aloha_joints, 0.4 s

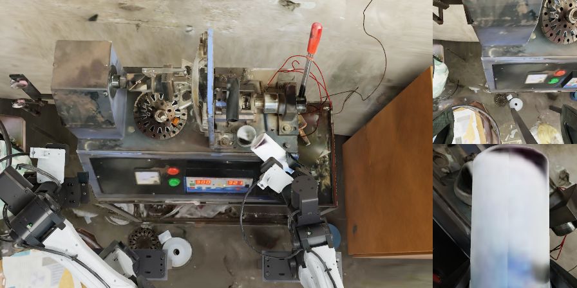R joints 11 40 14 -7 -4 -42, 258 -166 103, 81 23 -55, 55 -64 54, 55. L joints 47 61 78 -83 25 42, 188 329 274, 56 -2 -83, 0 -100 2, 83. Camera 6 -4 1342, 24 0 -97, 2 -100 0
[0.825, 1.067, 1.367, -1.455, 0.434, 0.726, 0.85, 0.200, 0.694, 0.239, -0.125, -0.071, -0.738, 0.56]

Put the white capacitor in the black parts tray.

[0.825, 1.067, 1.367, -1.455, 0.434, 0.726, 0.86, -0.560, 1.137, 0.321, -0.070, -0.644, -1.070, 0.15]
